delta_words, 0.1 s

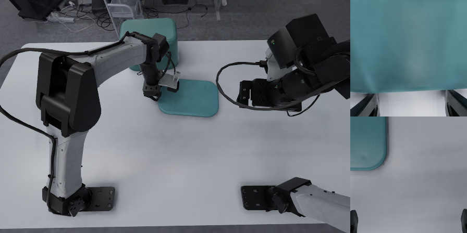R 231 384 206, -1 96 27, 100 3 -7, 98. L -80 560 348, 6 100 -2, -8 -2 -100, 62. Camera 574, 0 92 39, 100 0 0

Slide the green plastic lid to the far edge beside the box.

R left 45 down 50 near 5 tipnear 4 cw 6 tipright 1 L right 59 down 12 near 5 tipnear 2 cw 1 tipright 3 close 1
